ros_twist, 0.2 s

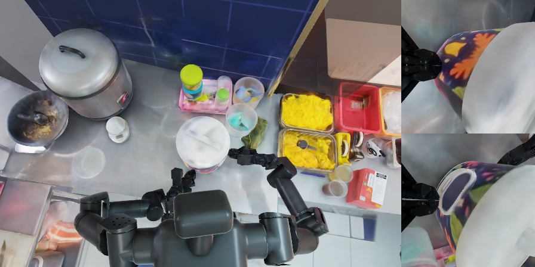R 407 -176 81, 36 62 -70, 92 -9 39, 0. L 304 23 80, 62 -37 -69, -24 -93 28, 0. Camera 67 3 1452, 31 -2 -95, -3 -100 1

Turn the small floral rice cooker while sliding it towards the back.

right_twist: {linear: {x: -0.020, y: 0.022, z: 0.013}, angular: {x: 0.03, y: 0.05, z: -0.18}}
right_gripper: {position: 0.000}
left_twist: {linear: {x: 0.017, y: 0.040, z: 0.009}, angular: {x: 0.08, y: -0.05, z: -0.23}}
left_gripper: {position: 0.000}
